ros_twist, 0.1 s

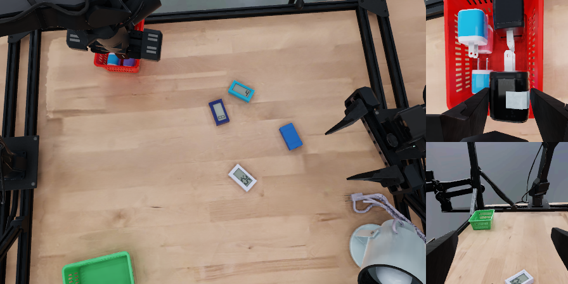R -58 -226 220, -25 97 2, 96 25 -8, 80. L 243 183 94, 30 10 -95, -16 -98 -16, 34. Camera -129 1 722, 21 -2 -98, -8 -100 0

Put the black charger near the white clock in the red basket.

right_twist: {linear: {x: 0.000, y: 0.000, z: 0.000}, angular: {x: 0.00, y: 0.00, z: 0.00}}
right_gripper: {position: 0.080}
left_twist: {linear: {x: -0.001, y: -0.005, z: 0.009}, angular: {x: 0.02, y: 0.00, z: -0.02}}
left_gripper: {position: 0.000}
